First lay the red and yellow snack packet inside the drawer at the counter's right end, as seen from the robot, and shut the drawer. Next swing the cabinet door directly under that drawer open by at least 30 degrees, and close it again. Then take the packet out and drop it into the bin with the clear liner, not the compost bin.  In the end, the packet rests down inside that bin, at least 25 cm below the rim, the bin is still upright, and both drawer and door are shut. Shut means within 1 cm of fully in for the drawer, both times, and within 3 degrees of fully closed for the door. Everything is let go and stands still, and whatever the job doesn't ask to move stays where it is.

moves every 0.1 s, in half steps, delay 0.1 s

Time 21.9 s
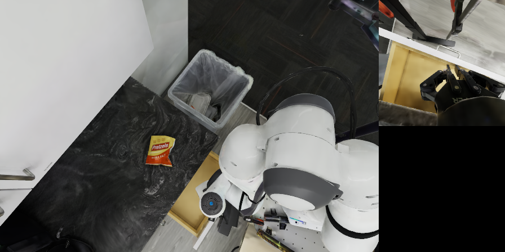C575 R530768228516598489475494403022e550602268

R440440501505494514500
R419424519510496517500
R417416539516496519500
R426420547516500519500
R434428548514502517500
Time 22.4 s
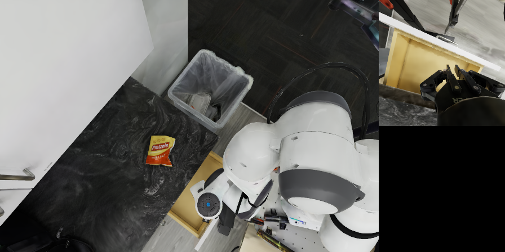C575 R520760230509599492476494403022e554597267

R438436550509506515500
R438442550507508515500
R436448552505510516500
R434452552504514518500
R430454552500516518500
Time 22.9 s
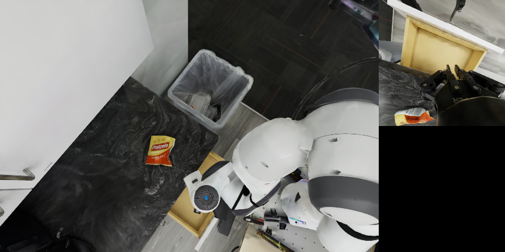C575 R509749242499600498471497404022e563589265

R424458553498520520500
R421460555496522520500
R421464555494522523500
R421466555494524523500
R421466557494524523500
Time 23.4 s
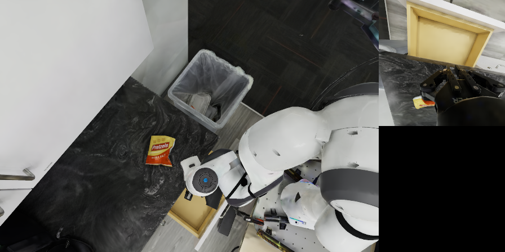C575 R500744253490599497459493409022e567587266

R421468559494526521500
R419468559492526521500
R419468559492526521500
R419470557492524523500
R420474551492522521500
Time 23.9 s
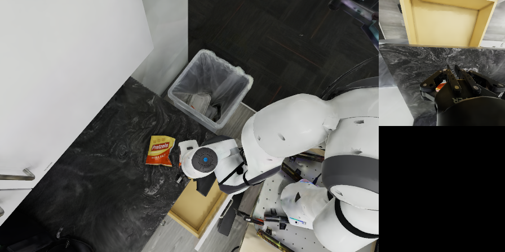C575 R490738267479598497446486417022e569587269

R425480543492520519500
R433486534491518517500
R443492517491512513500
R449494511493510511500
R450494506493510511500
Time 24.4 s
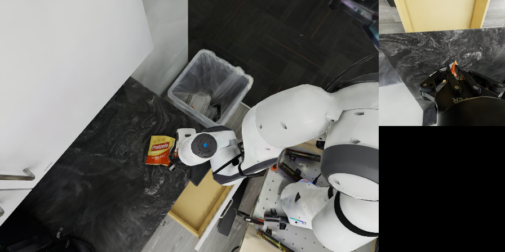C575 R483734277471596498438480424022e570588272

R450492506493508511500
R454494504493508511500
R456494504493508511500
R456494504493508511500
R456494502493508511500
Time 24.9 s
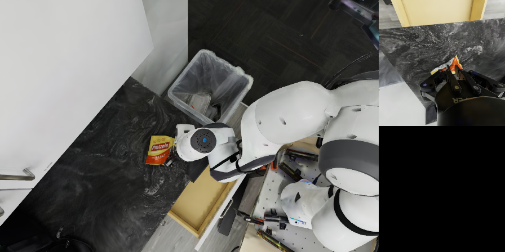C575 R480733280468595499436477427022e570589274

R458494502493508509500
R462496497495506508500
R465498493495504507500
R467500489495504507500
R469500489495504507500
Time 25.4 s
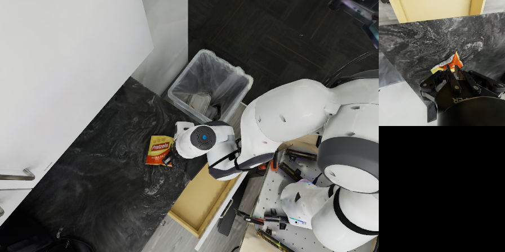C575 R479732281467594499435476428022e570589275

R469500489495504507500
R469500489495504507500
R473500490496504504500
R479500490
R487500491
R494500497
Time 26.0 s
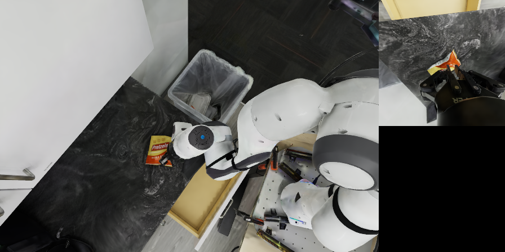C575 R474732280464593497434472430022e569591275

hold
R504500504
R507500505
R506500503
R504500504
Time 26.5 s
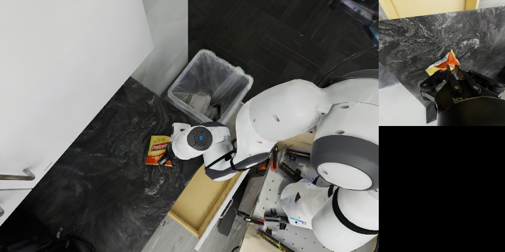C575 R474733280464593497434472430022e569591275

hold
hold
hold
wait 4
R501518492489500487540
R498538482478498476540
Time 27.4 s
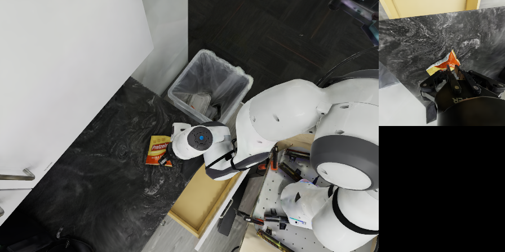C575 R475733280465594497434473430023e569592276

R494554478473498472540
R482560479472496478540
R478562478475496484534
R480548480479496488525
R482540481485496493517
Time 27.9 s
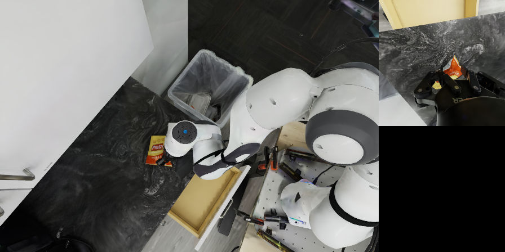C575 R475741277479597488429476433064e569598285

R483530485490496497508
R487526487492496499500
R489524489494496499500
R489526493496494498500
R490526495496496498500
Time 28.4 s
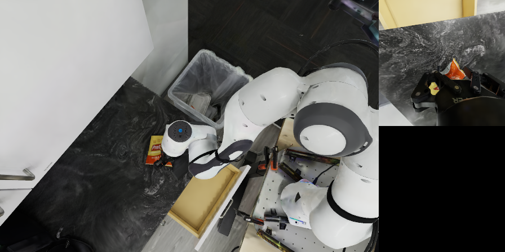C575 R474746275480597484429475435076e567604289

R490526495496496498500
R492520495
R492516497
R494510497
R494508499
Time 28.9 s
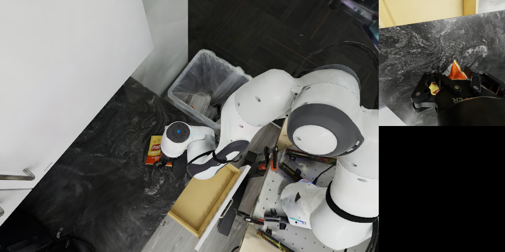C575 R473749275481597483428475435076e565606289

R494506499
R494506497
R496506496
R498506496
R500504498
hold
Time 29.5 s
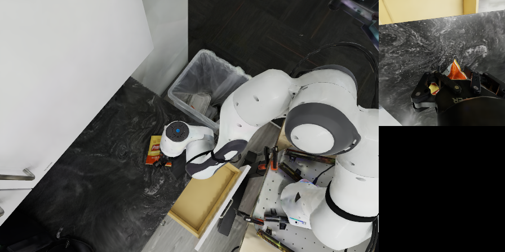C575 R472750275481596482430474434076e565607290

hold
hold
hold
R502498500502500500460
R502500500502500500460
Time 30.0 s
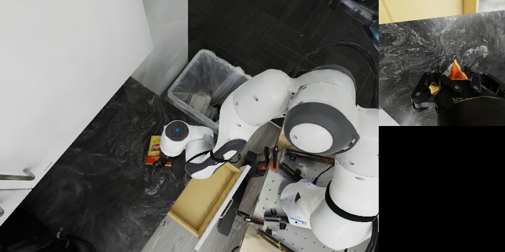C575 R472750275481596482430474434073e565607290

R502500500500500500460
R502500502500500500460
R504500502502500500460
R504500502500500500460
R515470493500500500460
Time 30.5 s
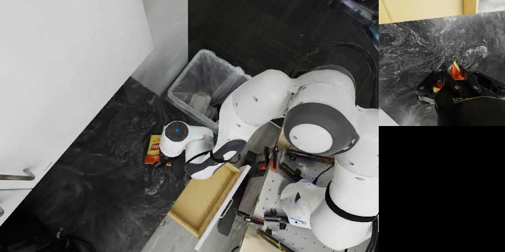C575 R472750274481596482430474434045e565606290

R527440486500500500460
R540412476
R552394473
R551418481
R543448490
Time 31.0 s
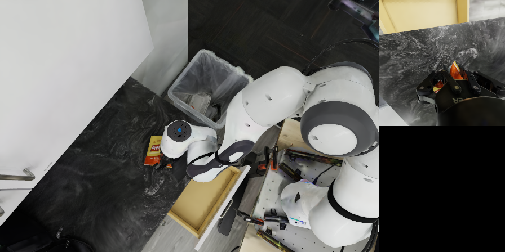C575 R475738271480596480430472435040e570600288

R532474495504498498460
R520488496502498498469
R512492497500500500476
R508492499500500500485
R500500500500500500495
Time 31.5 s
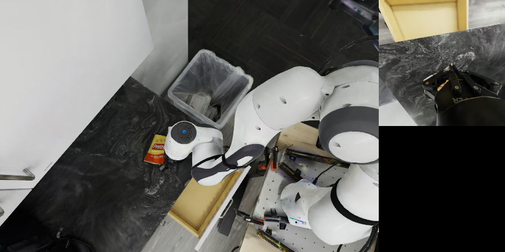C575 R479736270482597482430474434000e573595285

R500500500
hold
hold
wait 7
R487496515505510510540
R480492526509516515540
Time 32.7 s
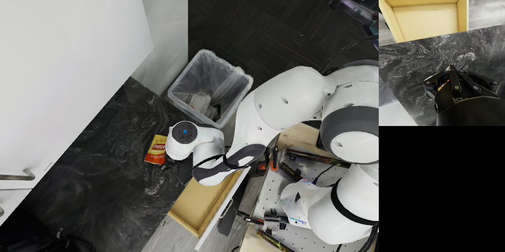C575 R479736271481596482430474434002e573595284

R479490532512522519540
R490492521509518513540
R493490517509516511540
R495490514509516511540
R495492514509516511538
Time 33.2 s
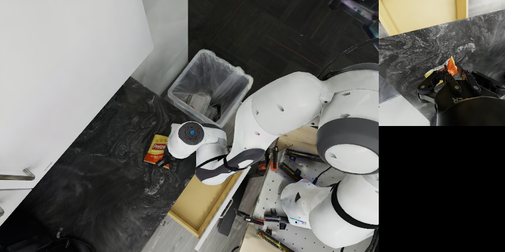C575 R474734276470595489427470439046e571593280

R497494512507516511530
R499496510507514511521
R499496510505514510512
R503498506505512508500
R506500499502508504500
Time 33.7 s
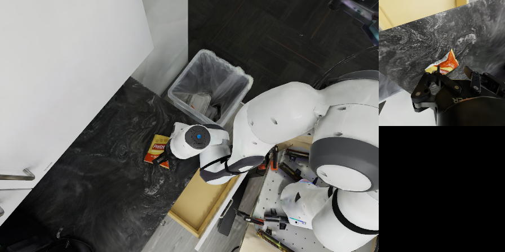C575 R472732280463593497424467443076e567591274

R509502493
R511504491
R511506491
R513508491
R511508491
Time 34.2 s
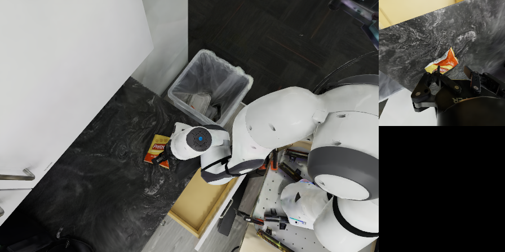C575 R472732280462592498424468444076e566590272

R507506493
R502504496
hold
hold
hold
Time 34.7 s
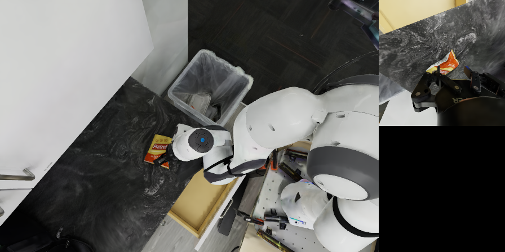C575 R473733279462593498423467445076e566591273

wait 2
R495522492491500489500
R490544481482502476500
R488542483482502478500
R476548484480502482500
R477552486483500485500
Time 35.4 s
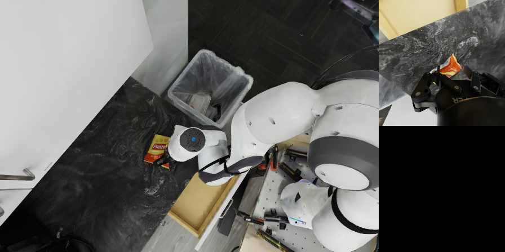C575 R474737277472596494419473448076e566593277

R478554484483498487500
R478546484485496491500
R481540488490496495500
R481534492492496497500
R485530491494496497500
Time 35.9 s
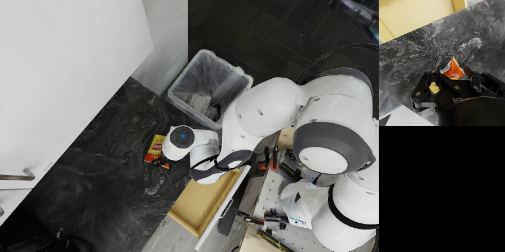C575 R472744275476596488417474450076e564599282

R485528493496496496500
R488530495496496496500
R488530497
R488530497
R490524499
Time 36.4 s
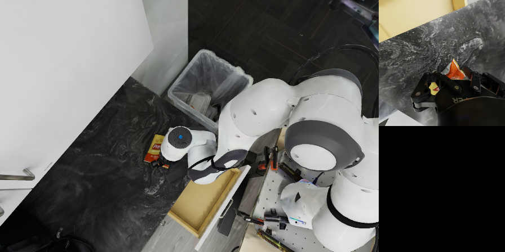C575 R471747274477597487417474451076e562602283

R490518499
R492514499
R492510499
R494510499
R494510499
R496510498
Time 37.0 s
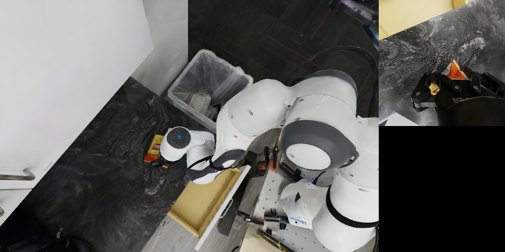C575 R470749274477596487417474450076e561604283

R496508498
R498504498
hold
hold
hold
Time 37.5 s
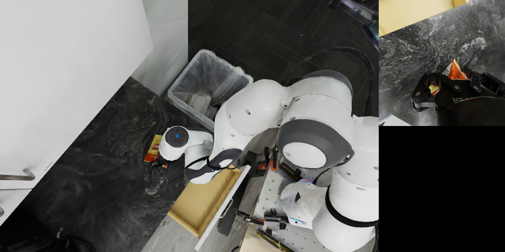C575 R470750274478597486418474450076e560605284

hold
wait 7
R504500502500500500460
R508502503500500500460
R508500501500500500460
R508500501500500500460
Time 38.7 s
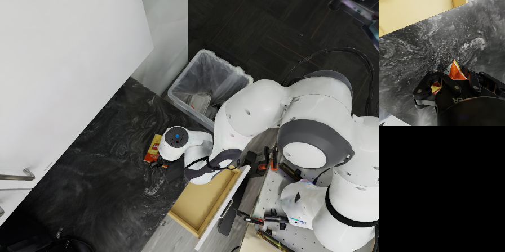C575 R470750274478596486418474450054e560605284

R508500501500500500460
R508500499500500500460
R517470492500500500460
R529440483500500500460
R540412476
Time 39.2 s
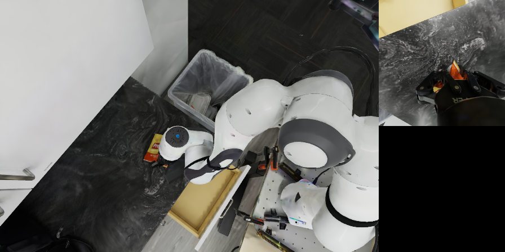C575 R470748273478596485418473450045e562603283

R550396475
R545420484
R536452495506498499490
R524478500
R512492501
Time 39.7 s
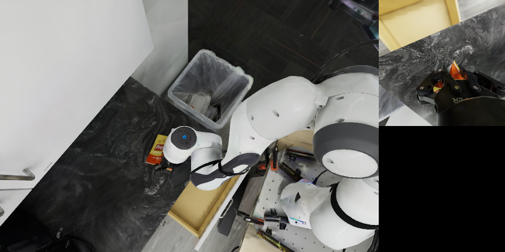C575 R476736269478596485418474450045e569594280

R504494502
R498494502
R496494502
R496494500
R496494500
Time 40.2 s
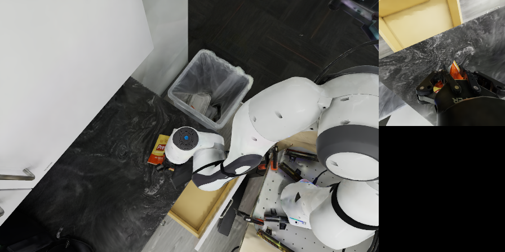C575 R477736270479597486418474449045e570593279

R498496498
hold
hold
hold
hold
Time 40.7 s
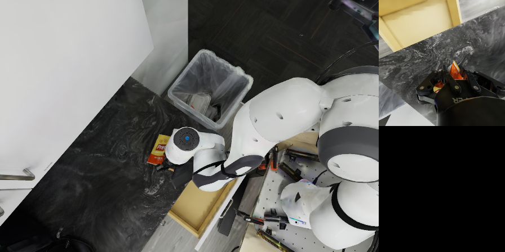C575 R477735269478596486418474449044e570592279

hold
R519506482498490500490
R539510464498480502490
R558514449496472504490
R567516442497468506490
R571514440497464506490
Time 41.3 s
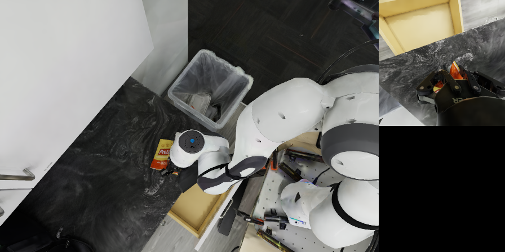C575 R483737263478596481425471441044e572592280

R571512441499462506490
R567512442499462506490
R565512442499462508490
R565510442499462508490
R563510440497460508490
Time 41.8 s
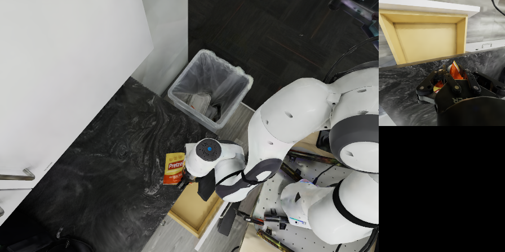C575 R497740252480595474441468426044e576591282

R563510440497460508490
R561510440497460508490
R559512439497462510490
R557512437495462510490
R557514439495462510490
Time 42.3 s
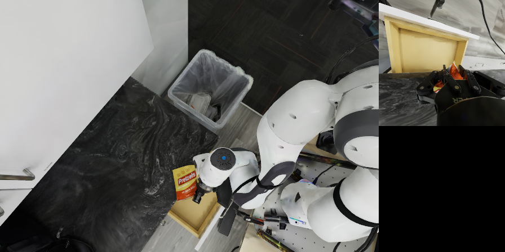C575 R509742241484594469460465415044e578591283

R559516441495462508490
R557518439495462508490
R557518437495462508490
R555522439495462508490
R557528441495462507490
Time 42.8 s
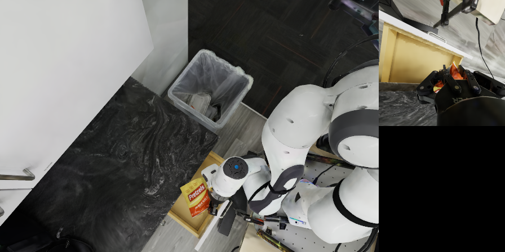C575 R522744230488592463482462410044e576592283

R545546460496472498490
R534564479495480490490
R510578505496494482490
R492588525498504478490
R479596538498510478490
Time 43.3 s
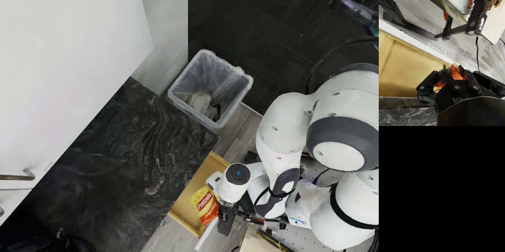C575 R531753226498592461490461408043e568598283

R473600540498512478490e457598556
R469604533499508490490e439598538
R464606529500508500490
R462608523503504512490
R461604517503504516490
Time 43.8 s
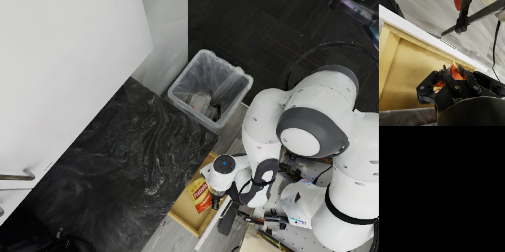C575 R526767235498592462483462409043e560609288

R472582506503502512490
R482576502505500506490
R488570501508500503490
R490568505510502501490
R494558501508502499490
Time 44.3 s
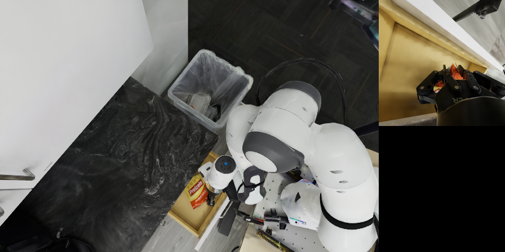C575 R522778237491593465485464408043e547619281

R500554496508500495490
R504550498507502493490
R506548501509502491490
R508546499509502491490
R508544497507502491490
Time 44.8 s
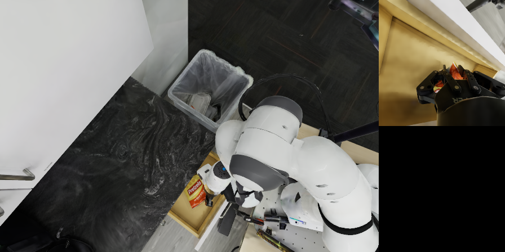C575 R521783237492595470485469406043e540623274

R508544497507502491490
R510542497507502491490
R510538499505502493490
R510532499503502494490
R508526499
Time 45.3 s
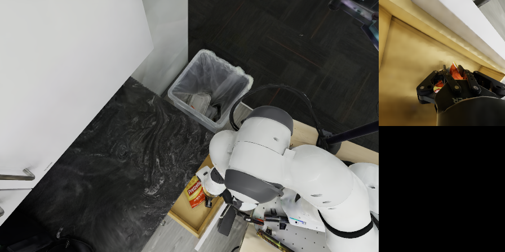C575 R521786236494596474485473405043e537624268

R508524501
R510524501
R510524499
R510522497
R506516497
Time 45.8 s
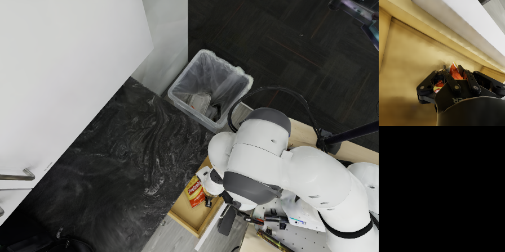C575 R522788237495596474483474405042e536626268

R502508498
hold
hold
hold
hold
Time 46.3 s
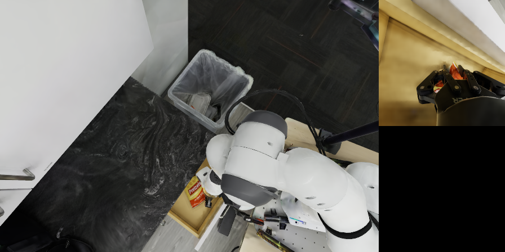C575 R522789237496597474483474405042e535627267

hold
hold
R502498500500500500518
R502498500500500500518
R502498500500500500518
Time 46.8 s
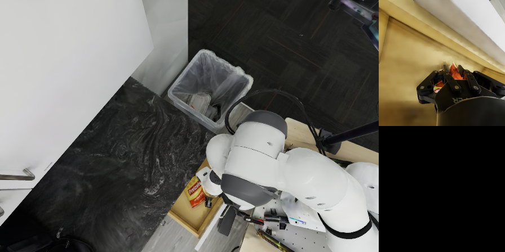C575 R522789237496597474483474405048e535627267

R502498500500500500512
R502496500
R502496500
R503458506500496500500
R501418512500494502500
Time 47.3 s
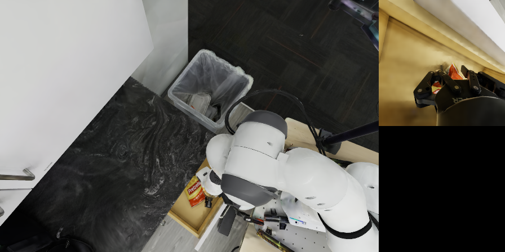C575 R522789236496596474484474405060e536626267

R490400497503480506500
R476392480503466510500
R468400461505454514500
R465410449505446516500
R465418445507442515500
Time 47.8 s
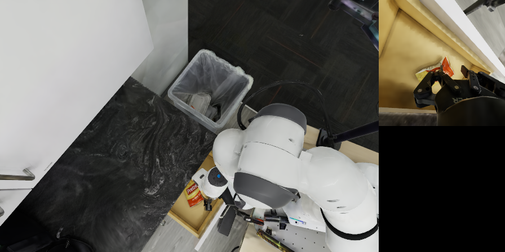C575 R517775233494596474503474404060e541614266

R465424445507442515500
R463424447508442517500
R461424449508440517500
R468430451506440518500
R472434452506440518500
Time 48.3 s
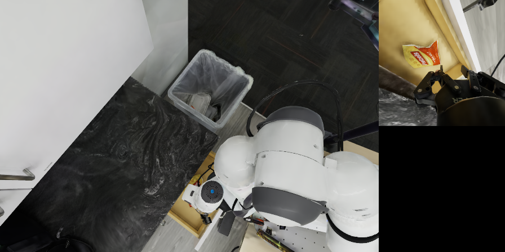C575 R511764222495597475535478409060e545605262

R488450453503440516500
R504464451503440514500
R518476448503440512500e509482483
R525482446503440510500
R529484445503440510500
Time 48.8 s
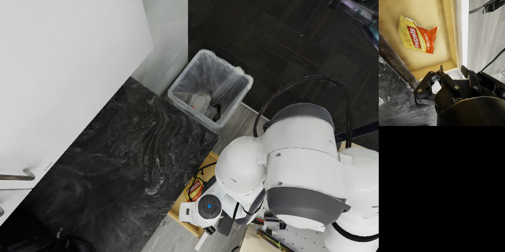C575 R511758212497597475569484429060e548601261

R531482443503438510500
R529482443503438512500
R529482443503438512500
R527484443503438512500
R527482441503438512500
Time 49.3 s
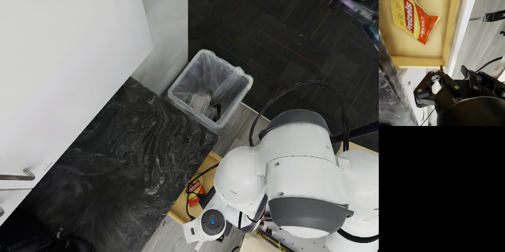C575 R517758201502597476590488459060e547601258

R527482441501438512500
R527482441501438510500
R529484441501440510500
R529486439501440510500e499492470
R527502447501438512500
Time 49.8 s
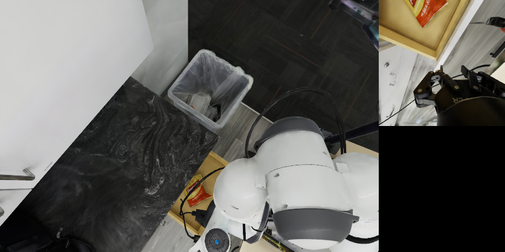C575 R522756192505598478599493490060e546600254

R524516456503438512500
R516540473507440511500
R507562485509440513500
R501578492509442513500
R501586492509444511500
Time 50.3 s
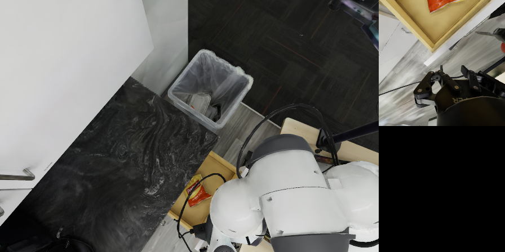C575 R528761189505599486596499527060e542602246

R488578497509450513500
R476566502511454515500
R459542512509464515500
R451522516509472515500
R442506523510478519500
